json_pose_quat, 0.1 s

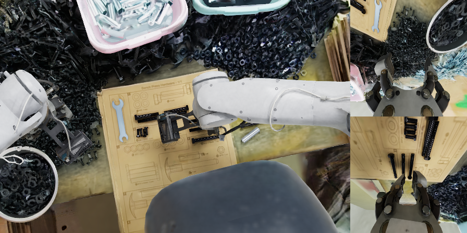R 349 -83 42, -1 0 -100, 100 1 -1, 19. L 396 275 166, 0 0 -100, -50 86 0, 79. Camera 179 34 1242, 16 -3 -99, -21 -98 0
{"right": {"position": [0.349, -0.083, 0.042], "rotation": [0.003, -0.704, -0.710, 0.002], "gripper": 0.019}, "left": {"position": [0.396, 0.275, 0.166], "rotation": [0.000, 0.261, -0.965, 0.000], "gripper": 0.079}}

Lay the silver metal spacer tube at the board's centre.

{"right": {"position": [0.331, -0.114, 0.057], "rotation": [-0.001, -0.655, -0.755, -0.001], "gripper": 0.026}, "left": {"position": [0.395, 0.275, 0.166], "gripper": 0.080}}
